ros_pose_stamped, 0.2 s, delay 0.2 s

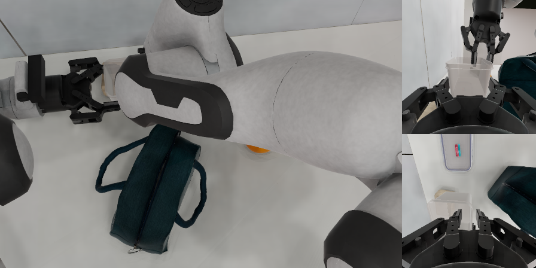R 526 73 163, 7 29 -95, -100 -4 -9, 30. L 557 141 130, 2 -100 -1, -100 -2 4, 74. Camera 99 20 1017, 35 -4 -93, -11 -99 0
right_pose: {position: {x: 0.5257, y: 0.0729, z: 0.1634}, orientation: {x: -0.718, y: 0.679, z: 0.076, w: 0.131}}
right_gripper: {position: 0.0298}
left_pose: {position: {x: 0.5575, y: 0.1408, z: 0.1304}, orientation: {x: 0.517, y: -0.489, z: 0.490, w: 0.502}}
left_gripper: {position: 0.0738}

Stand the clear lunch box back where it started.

right_pose: {position: {x: 0.5226, y: 0.0791, z: 0.1650}, orientation: {x: -0.709, y: 0.687, z: 0.080, w: 0.140}}
right_gripper: {position: 0.0003}
left_pose: {position: {x: 0.5614, y: 0.1432, z: 0.1327}, orientation: {x: 0.506, y: -0.493, z: 0.504, w: 0.496}}
left_gripper: {position: 0.0338}
